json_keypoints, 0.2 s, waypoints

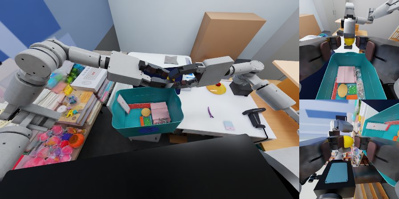R 413 -160 405, 1 100 -10, 1 -10 -100, 34. L 412 -159 412, -2 -92 -38, -100 2 1, 60. Base. Head -9 54. Camera 62 -10 751, 58 -8 -81, -14 -99 0
{"right": {"points": [411.4, -279.6, 416.1, 412.5, -157.5, 431.6, 412.8, -162.8, 377.5]}, "left": {"points": [414.6, -47.9, 458.1, 372.3, -158.2, 412.5, 452.7, -159.5, 412.1]}, "base": [0.0, 0.0, 0.000], "head": [-0.149, 0.949]}

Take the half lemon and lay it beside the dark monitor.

{"right": {"points": [410.9, -305.8, 417.4, 411.7, -183.8, 432.8, 412.2, -188.9, 379.0]}, "left": {"points": [413.5, -24.2, 465.3, 371.2, -134.3, 419.8, 450.9, -135.8, 419.2]}}
